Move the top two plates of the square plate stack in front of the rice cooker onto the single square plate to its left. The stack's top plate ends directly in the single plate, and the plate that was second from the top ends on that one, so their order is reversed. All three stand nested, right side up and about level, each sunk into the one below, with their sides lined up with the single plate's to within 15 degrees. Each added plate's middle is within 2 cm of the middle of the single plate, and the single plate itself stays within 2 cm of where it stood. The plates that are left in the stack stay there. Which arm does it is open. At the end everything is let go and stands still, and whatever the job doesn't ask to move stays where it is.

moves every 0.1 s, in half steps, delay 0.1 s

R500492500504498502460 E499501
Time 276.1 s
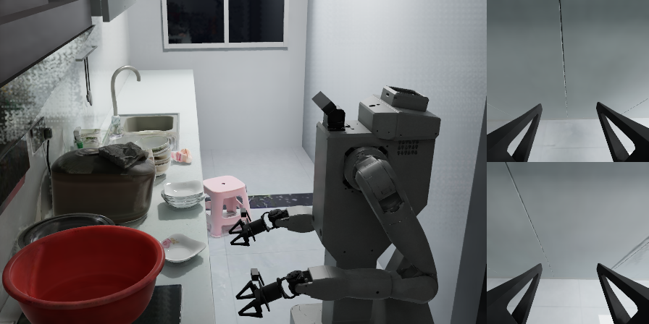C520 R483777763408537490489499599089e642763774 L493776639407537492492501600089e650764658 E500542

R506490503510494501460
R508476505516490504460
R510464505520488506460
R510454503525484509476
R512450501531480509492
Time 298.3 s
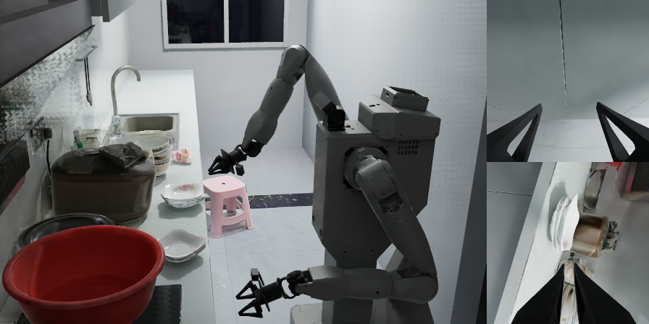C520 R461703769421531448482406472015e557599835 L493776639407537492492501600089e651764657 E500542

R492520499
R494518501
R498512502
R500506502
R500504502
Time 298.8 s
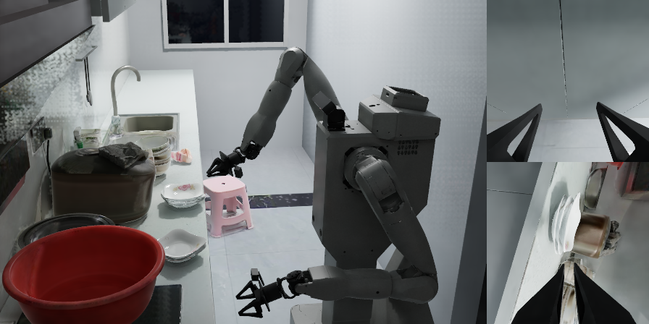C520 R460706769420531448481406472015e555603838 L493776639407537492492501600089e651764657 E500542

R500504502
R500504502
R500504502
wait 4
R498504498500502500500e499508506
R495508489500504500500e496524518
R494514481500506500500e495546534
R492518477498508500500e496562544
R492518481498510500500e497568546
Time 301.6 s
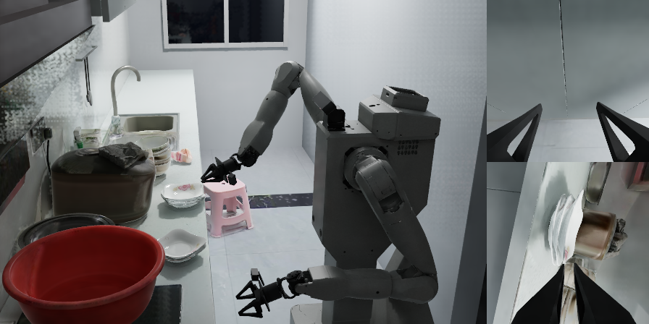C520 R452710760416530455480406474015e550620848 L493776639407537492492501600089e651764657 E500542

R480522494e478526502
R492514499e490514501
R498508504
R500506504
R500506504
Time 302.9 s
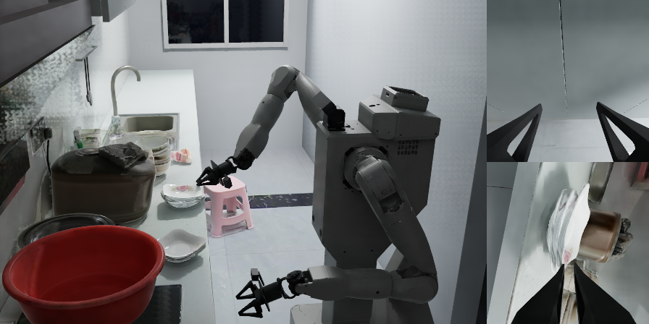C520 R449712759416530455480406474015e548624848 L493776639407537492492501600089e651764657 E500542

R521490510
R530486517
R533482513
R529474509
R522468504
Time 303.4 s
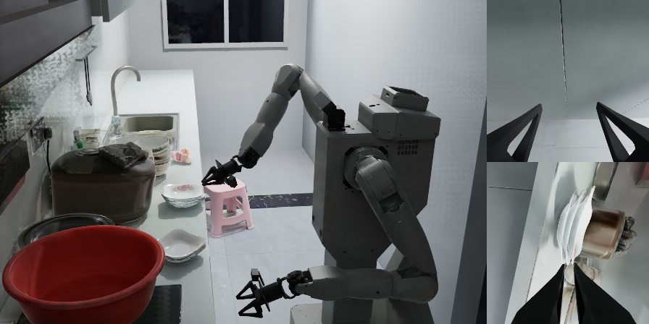C520 R456712764416533457477407473015e553622850 L493776639407537492492501600089e651764658 E500542

R518472504
R516476504
R512480499
R510482499
R510482499
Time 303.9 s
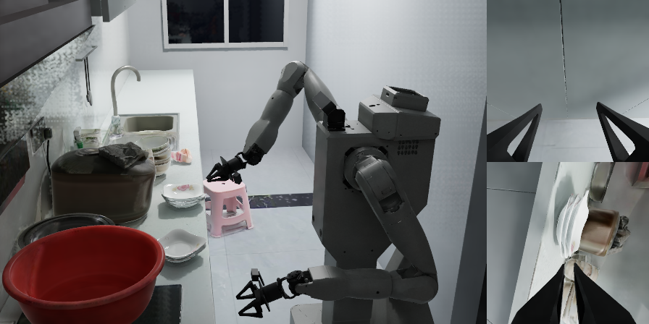C520 R460710766416533457477406473015e559620852 L493776639407537492492501600089e651764658 E500542

R512484501
R510480499
R506482497
R501484494
R499488494
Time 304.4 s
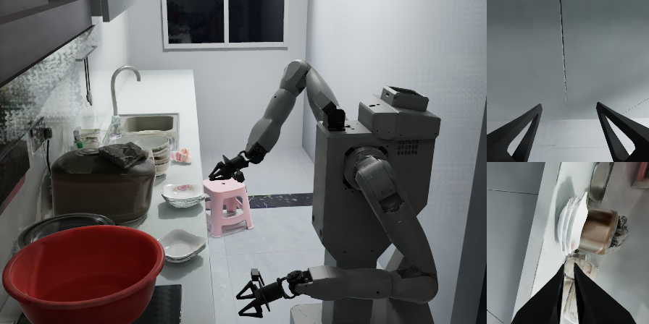C520 R462709767416533457477406473015e561619852 L493776639407537492492501600089e651764658 E500542

R499488494
R499488494
R499490494
R500492496
R500496498
R500496498
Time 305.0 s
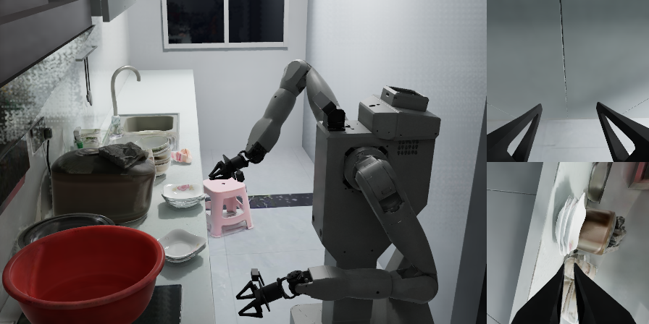C520 R462708767416532456478406474015e561618852 L493776639407537492492501600089e651764658 E500542

hold
hold
R496502500502498500500e495494493
R488506499e480486484
R478514498502496498500e463478470
R468522497500496498500e448476461
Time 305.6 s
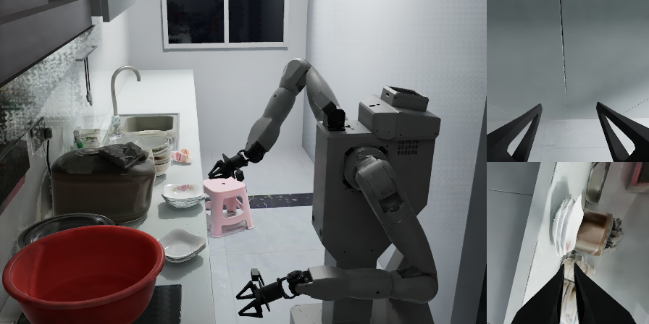C520 R460707765417531454480406473015e559616849 L493776639407537492492501600089e651764658 E500542

R468530497500496498500e442478456
R473530493502496498500e446484460
R482524494e463490472
R492512497e483496486
R500506500
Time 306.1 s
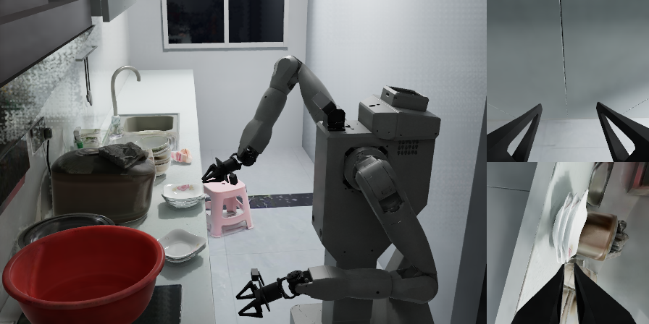C520 R455711764418531452481406472015e549612842 L493776639407537492492501600089e651764658 E500542

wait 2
R498502502
R498504502
hold
R492506497e490504497
R475512489e473510489
R462518480e456516481
R468522483e460514482
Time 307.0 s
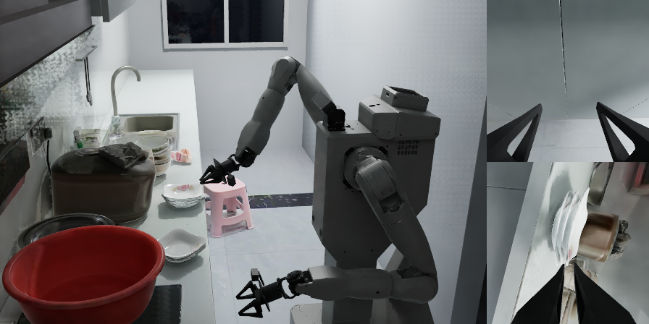C520 R451712762418531452481406472015e547613841 L493776639407537492492501600089e651764658 E500542

R486518495e477508490
R498510502
hold
hold
hold
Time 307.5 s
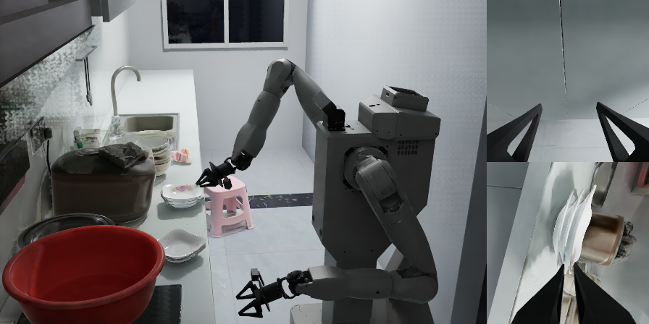C520 R449714760418532452480406472015e542614839 L493776639407537492492501600089e651764658 E500542

R498498502500500500485
R498494502500500500485
R500480500500500500495
R500466500500500500495
R498442496500500502495
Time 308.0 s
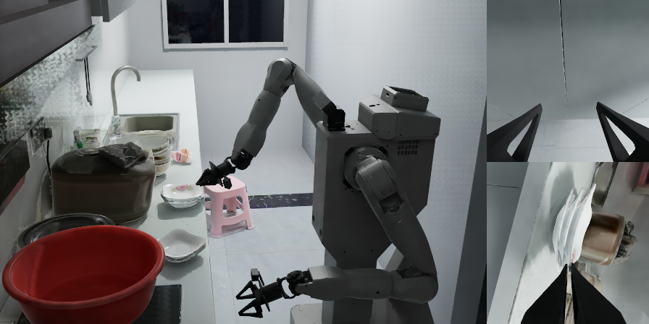C520 R449714761419533452479407472006e543613838 L493776639407537492492501600089e651764657 E500542

R499424488
R500424458497490506495
R504436436497484506495
R505462450498488502495
R507478448500488502495
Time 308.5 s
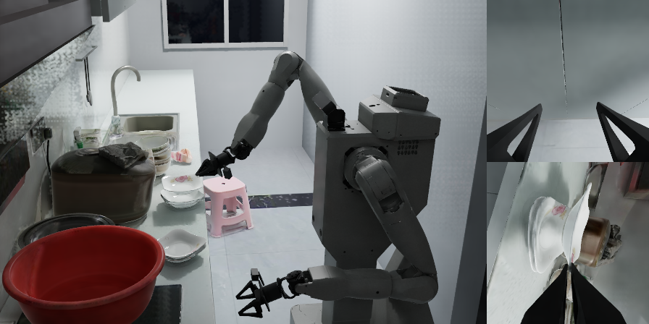C520 R450701754421533448480407470006e547606836 L493776639407537492492501600089e650764657 E500542

R506480436500486502495
R508476420498482502495
R508480420498482502495
R507484426500484502495
R505484426500484502495
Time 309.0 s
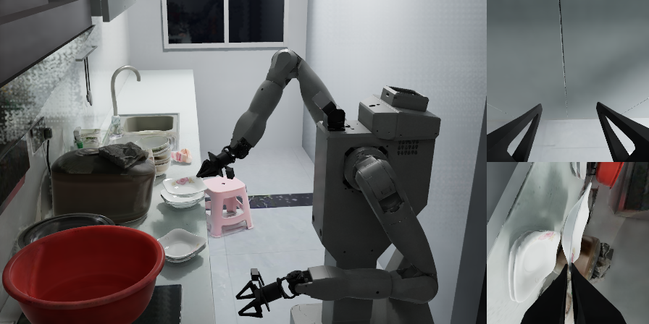C520 R452696737428533439485406468006e542604830 L493776639407537492492501600089e650764657 E500542

R504484424498482500495
R502486422498482500495
R497486425498484502495
R496488423500484502495
R494490423500484500495
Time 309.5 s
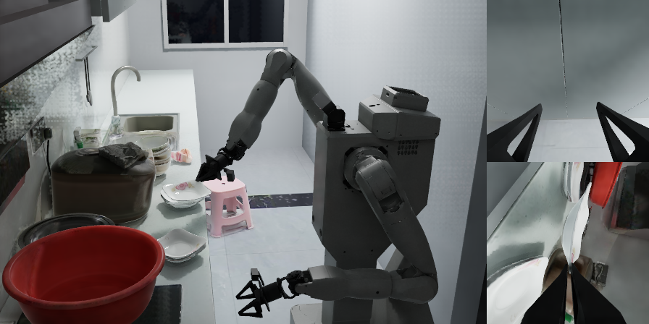C520 R452694719438533429489407466006e535602821 L493776639407537492492501600089e650764657 E500542

R494490423498484502495
R492490423498484502495
R487494424498484502495
R485494424498484500495
R486494422498484500495
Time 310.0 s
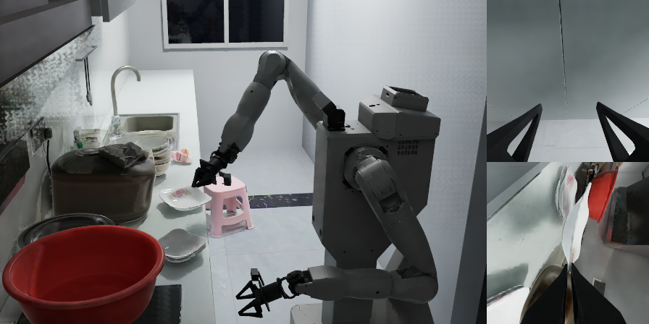C520 R450693700448533421494407465006e526602810 L493776639407537492492501600089e650764657 E500542

R484494422498486502495
R482494422498486502495
R484496422498484500495
R483496424500484500495e471498429
R481494424498486502495e475496423
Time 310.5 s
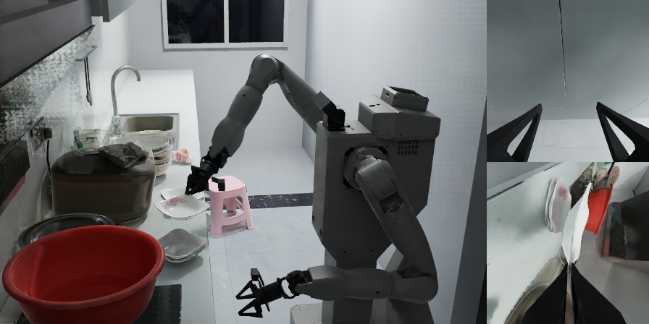C520 R446693683458534416497407464006e517604797 L493776639407537492492501600089e650764657 E500542

R484490420498484502495
R486490422498484502495
R488492437498488502495
R490498459498492500495e491496447
R495504467498492500495e495494447
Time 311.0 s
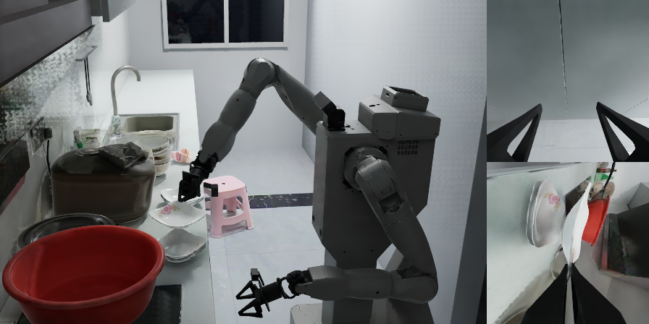C520 R443692668466533412501407464006e512605783 L493776639407537492492501600089e650764657 E500542

R495502465498494502495
R495500467498494502495
R494500475496496502495
R496500483e500494462
R499502488e504488458
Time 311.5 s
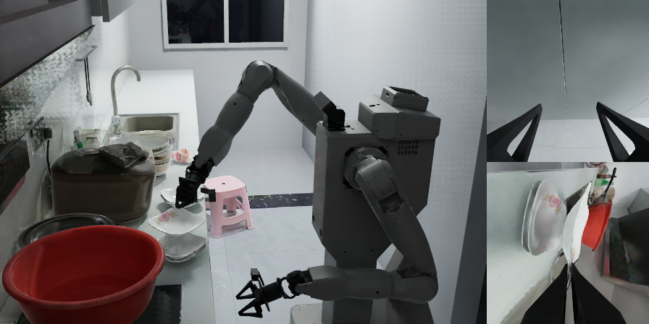C520 R441696663470534411503407464006e511606775 L493776639407537492492501600089e650764657 E500542

R503502488
R503498488
R498500496
Re505494472
R498496498e507490473
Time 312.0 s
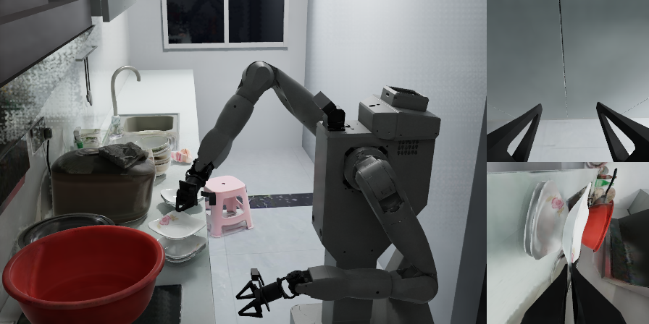C520 R441698662470533410503406465006e511605769 L493776639407537492492501600089e650764657 E500542

R501494494
R501482490
R499482494
R498486498
R498494500
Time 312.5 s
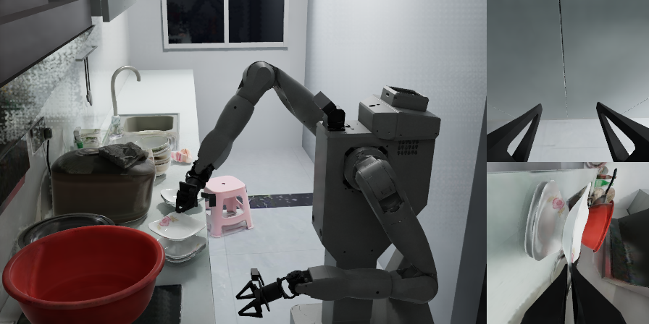C520 R441698661470533411503407464006e511604766 L493776639407537492492501600089e650764657 E500542

hold
hold
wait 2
R500518500498498498495
R500534500
R500548500
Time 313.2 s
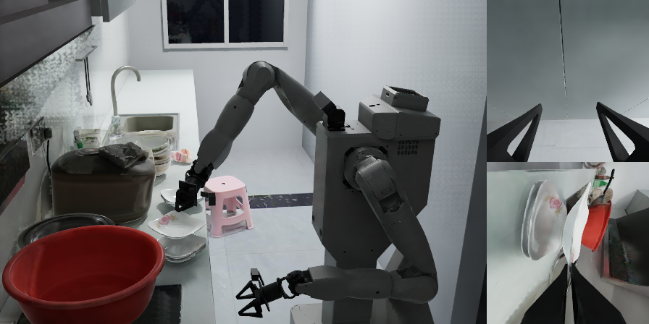C520 R441697661471531410504406466006e511604766 L493776639407537492492501600089e650764657 E500542

R502554500502498496495e487518469
R504544500e493510465
R506536497
R507520491
R503518494
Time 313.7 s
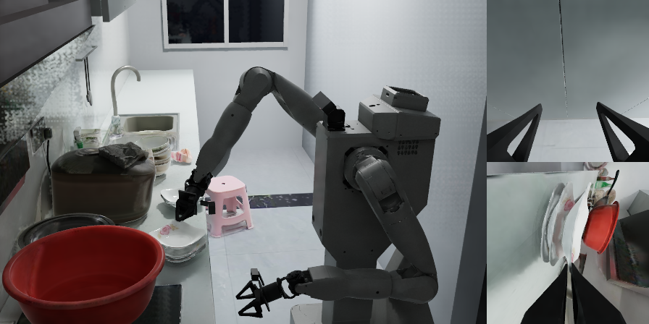C520 R441707661472532409502406466006e508608762 L493776639407537492492501600089e650764657 E500542

R502518498
R502518498
R502518498
R502522500
R502522500
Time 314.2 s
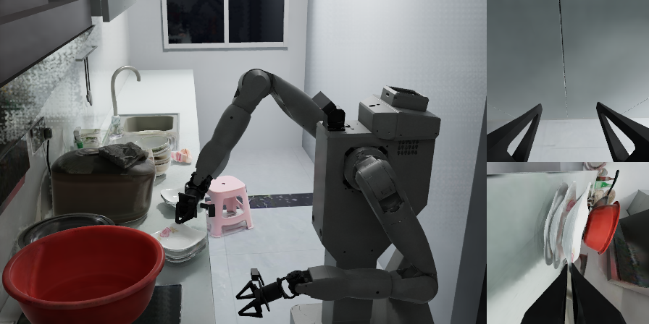C520 R441709661472532409502406466006e507610761 L493776639407537492492501600089e650764657 E500542

R502516500
R502510500
R502506500
R502504500
R502504500
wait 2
R500502500500500500514
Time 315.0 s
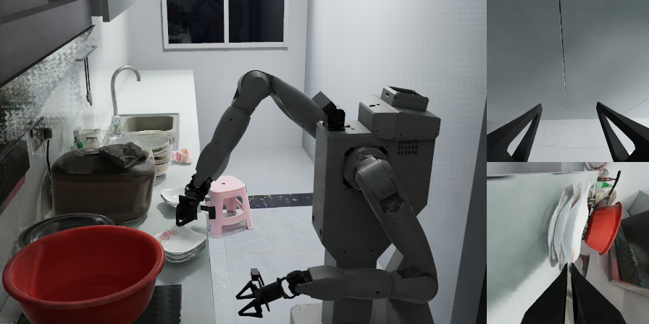C520 R441711661472532410502406466006e506611761 L493776639407537492492501600089e650764657 E500542

R500502500500500500510
R500504500502500498508
R500508502
R500504500
R502504500
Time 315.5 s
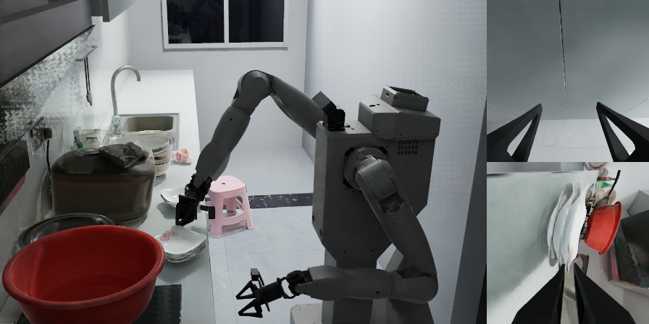C520 R441711661472532409502406466015e507611761 L493776639407537492492501600089e650764657 E500542

R505502513
R508502523
R511496533
R510492543
R513482554
R516472558
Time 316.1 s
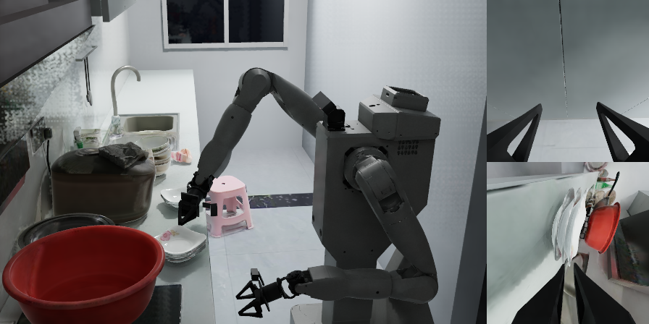C520 R444710668472532410502406466015e509607766 L493776639407537492492501600089e650764657 E500542

R516454560
R514438558
R511432549
R512436541
R509454531e529476547
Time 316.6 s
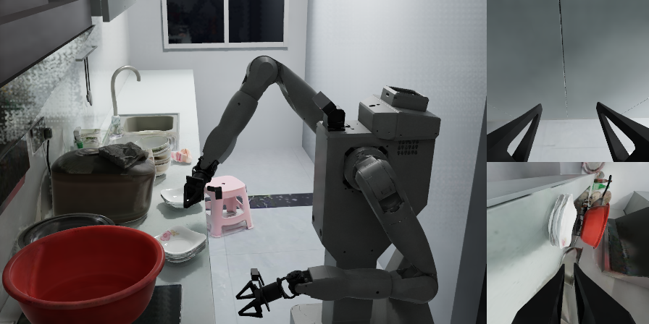C520 R447698679472532409502406466015e516599774 L493776639407537492492501600089e650764657 E500542

R508470525e520486542
R502484516
R503498506
R506506501
R504506502
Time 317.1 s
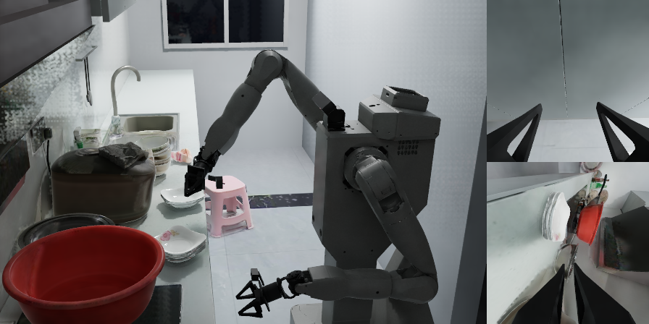C520 R447691683471531409503406467015e520595781 L493776639407537492492501600089e650764657 E500542

R504506502
R504506502
R502504500
hold
hold
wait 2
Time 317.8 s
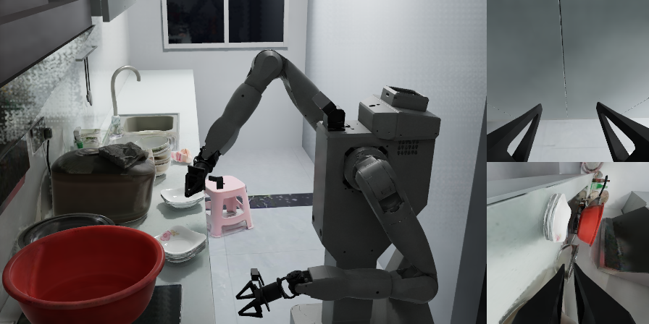C520 R448692683472532410503406466015e520595781 L493776639407537492492501600089e650764657 E500542

hold
hold
hold
hold
hold
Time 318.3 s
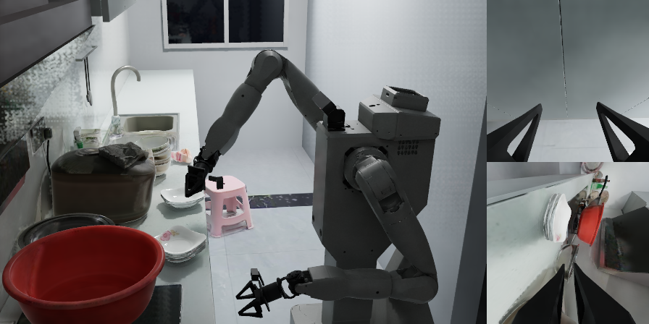C520 R448692683472532410503406466015e520595781 L493776639407537492492501600089e650764657 E500542

hold
hold
hold
hold
hold
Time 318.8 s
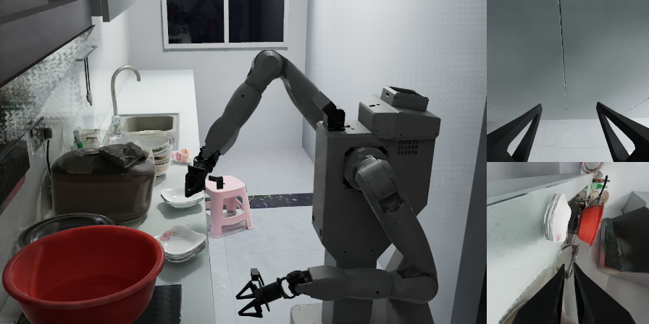C520 R448692683472532410503406466015e520595781 L493776639407537492492501600089e650764657 E500542

done
